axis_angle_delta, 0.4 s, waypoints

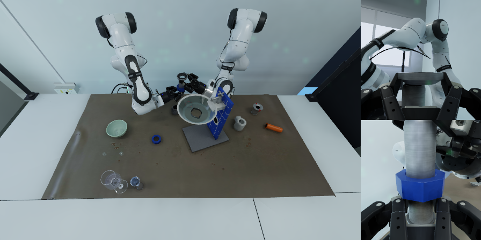R 289 2 194, -50 86 7, 86 51 -3, 37. L 285 2 293, -25 -87 42, -95 31 7, 68. Camera 1044 -33 878, -59 3 -81, 2 100 2

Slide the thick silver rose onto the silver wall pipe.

right position: 0.0 0.0 0.0; gripper: 0.0
left position: 0.9 -0.7 0.0; rotation: -0.90 -0.42 0.06 2.5; gripper: 2.8
